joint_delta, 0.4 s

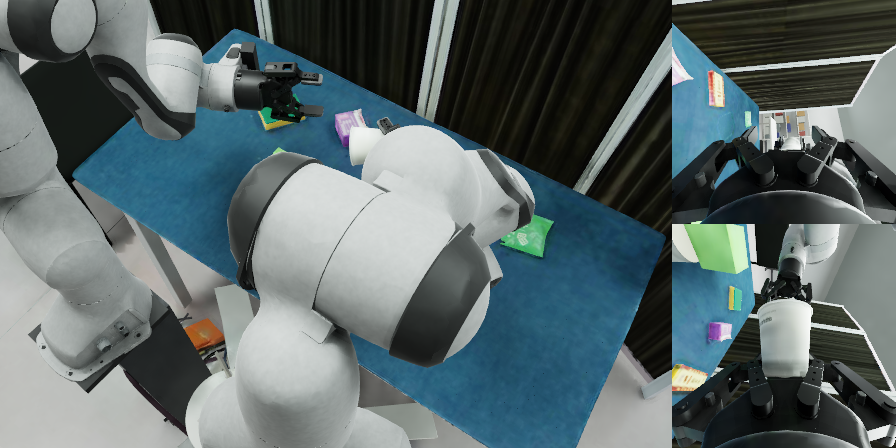R joints 22 3 -18 -150 119 104 59, 495 -18 265, 47 88 -1, -14 8 99, 51. L joints -9 6 24 -150 -107 96 25, 503 144 251, 54 -84 -1, -6 -5 100, 85. Camera -84 -366 1062, 41 33 -85, 62 -78 0

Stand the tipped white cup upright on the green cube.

R519539522544571521556501 L479459479475447541458500
